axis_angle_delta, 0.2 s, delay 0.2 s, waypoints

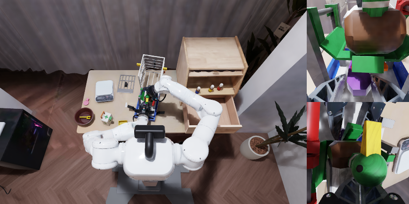R 510 25 162, 26 44 -86, -6 90 44, 0. L 466 40 63, 92 -9 -37, -10 -99 -2, 33. Camera -173 -10 1274, 48 -1 -88, 1 -100 1

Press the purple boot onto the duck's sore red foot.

right position: -0.3 -0.1 -0.5; rotation: 0.11 0.95 0.28 0.7
left position: -0.2 0.2 1.0; rotation: -0.66 -0.70 0.26 0.3; gripper: 0.0
